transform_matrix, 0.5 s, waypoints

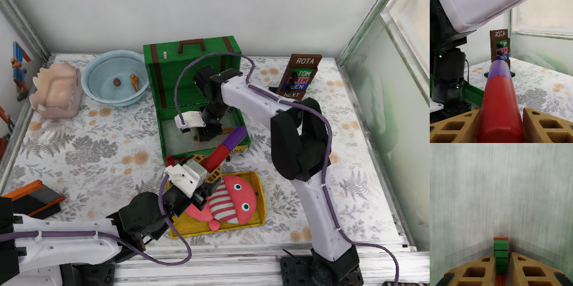R 395 -8 18, -10 31 -94, 96 27 -1, 10. L 220 -27 189, 73 -68 0, -68 -73 0, 32. Camera -5 1 702, 48 -7 -88, -4 -100 6
right matrix: -0.254 0.962 -0.097 0.395 0.910 0.272 0.314 -0.008 0.328 -0.009 -0.945 0.018; gripper: 0.010
left matrix: -0.002 -0.682 0.732 0.220 -0.002 -0.732 -0.682 -0.027 1.000 -0.003 0.000 0.189; gripper: 0.032

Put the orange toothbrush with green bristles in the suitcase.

right matrix: -0.255 0.962 -0.096 0.396 0.903 0.273 0.333 -0.004 0.347 -0.002 -0.938 0.021; gripper: 0.000
left matrix: -0.002 -0.682 0.732 0.220 -0.001 -0.732 -0.682 -0.026 1.000 -0.002 0.000 0.189; gripper: 0.000
